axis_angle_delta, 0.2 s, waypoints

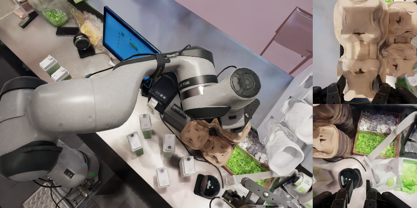R 332 -254 305, 37 5 -93, 15 -99 0, 28. L 511 5 364, 19 9 -98, -98 -9 -20, 59. Camera 155 -29 1106, 28 26 -92, 67 -74 0

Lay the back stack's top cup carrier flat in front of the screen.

right position: 0.0 0.0 0.0; rotation: 0.94 0.12 0.31 0.1; gripper: 2.8
left position: -1.2 4.2 0.0; rotation: 0.37 0.92 0.12 0.3
